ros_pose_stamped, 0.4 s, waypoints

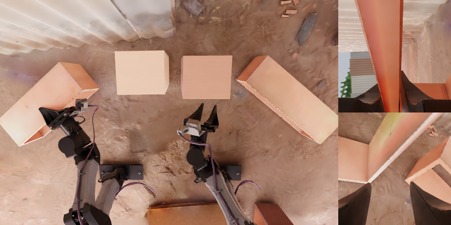R 340 -153 163, 97 -17 -18, -6 -86 51, 49. L 341 458 194, 78 62 -9, -5 -8 -100, 11. Camera 490 -37 999, -20 4 -98, -1 -100 -3
right_pose: {position: {x: 0.3397, y: -0.1529, z: 0.1631}, orientation: {x: 0.755, y: 0.142, z: 0.600, w: 0.224}}
right_gripper: {position: 0.0488}
left_pose: {position: {x: 0.3410, y: 0.4582, z: 0.1942}, orientation: {x: -0.669, y: 0.311, z: -0.304, w: 0.602}}
left_gripper: {position: 0.0109}

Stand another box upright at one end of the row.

right_pose: {position: {x: 0.3170, y: -0.2489, z: 0.1528}, orientation: {x: 0.732, y: 0.215, z: 0.509, w: 0.398}}
right_gripper: {position: 0.0493}
left_pose: {position: {x: 0.3440, y: 0.4313, z: 0.2775}, orientation: {x: -0.695, y: 0.233, z: -0.489, w: 0.473}}
left_gripper: {position: 0.0006}
